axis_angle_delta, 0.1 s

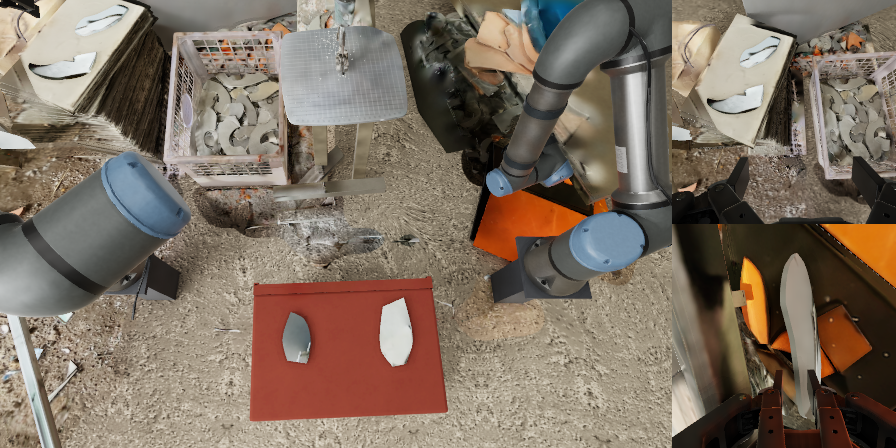R 446 -665 -471, 28 -48 -83, -23 81 -54, 24. L 371 615 111, 47 1 -89, 0 -100 -1, 88. Camera -257 13 656, 36 -1 -93, 1 -100 1

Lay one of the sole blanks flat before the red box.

right position: 0.1 0.0 -0.2; rotation: -0.32 0.39 0.86 2.8; gripper: 2.4
